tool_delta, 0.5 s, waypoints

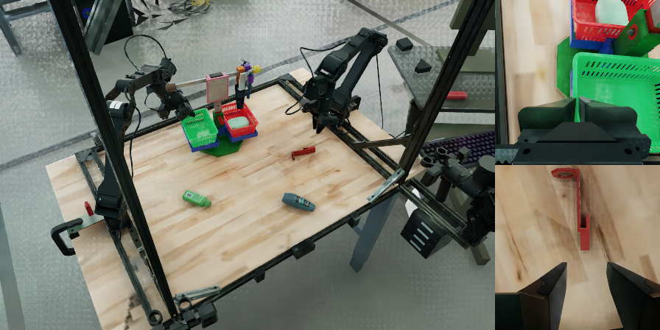R 256 935 1028, -11 96 -27, -19 24 95, 30. L -212 939 1118, 60 80 7, 35 -18 -92, 2. Camera 1036, 0 74 67, 100 0 0

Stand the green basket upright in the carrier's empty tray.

R500500500500500500501 L495498507500500500498
